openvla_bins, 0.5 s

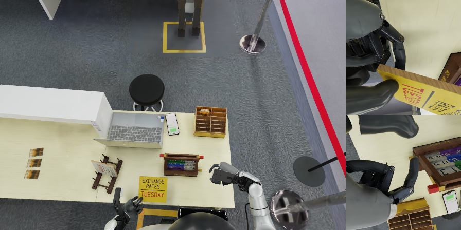R 192 298 1123, -77 42 48, 3 -72 69, 32, tips 69 92 120, 67 123 143, 46 91 76, 21 106 83, 1 113 79. L -165 440 1202, 89 -44 5, 3 -6 -100, 6, tips 58 -116 86, 55 -127 120, 32 -104 59, 13 -114 66, -8 -116 61. Camera 1385, 0 -47 -88

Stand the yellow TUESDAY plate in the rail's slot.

121 126 128 117 122 132 91 128 128 128 128 128 128 128 128 128 128 128 128 128 128 128 150 118 122 148 127 131 0 128 128 128 128 128 128 128 128 128 128 128 128 128 128 128
